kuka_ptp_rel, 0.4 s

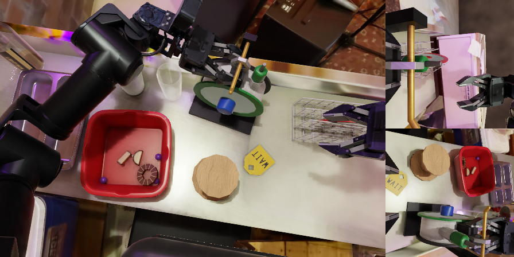R joints -45 -87 42 -134 -51 37 53, 340 -210 288, 5 64 -77, 100 -7 0, 51. L joints -38 27 -39 -90 28 20 -70, 455 -24 247, -18 -95 -27, -98 18 0, 42. Camera 183 25 802, 22 4 -97, 17 -99 0

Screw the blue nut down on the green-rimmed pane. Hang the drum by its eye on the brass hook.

R: GRIP(52.0)
L: PTP_REL {A1 -0.18, A2 -0.02, A3 -0.01, A4 0.04, A5 -0.32, A6 -0.37, A7 -0.27}
L: GRIP(52.4)
